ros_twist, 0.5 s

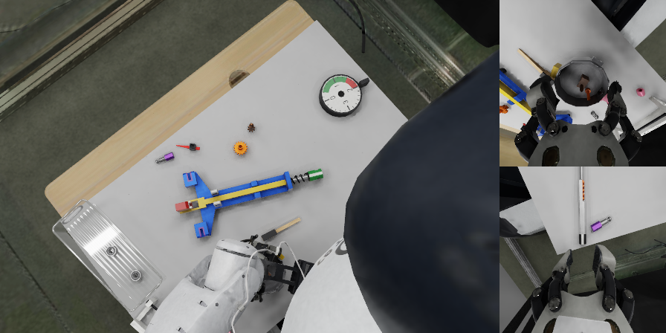R 96 -416 51, 13 41 -90, 96 -29 1, 39. L 136 87 55, -19 -18 -96, -60 80 -3, 96. Camera 189 84 1082, 14 -12 -98, -63 -78 0

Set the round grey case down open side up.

right_twist: {linear: {x: 0.002, y: 0.001, z: 0.000}, angular: {x: 0.00, y: 0.00, z: 0.00}}
right_gripper: {position: 0.038}
left_twist: {linear: {x: -0.003, y: 0.003, z: -0.045}, angular: {x: 0.04, y: 0.02, z: 0.01}}
left_gripper: {position: 0.055}
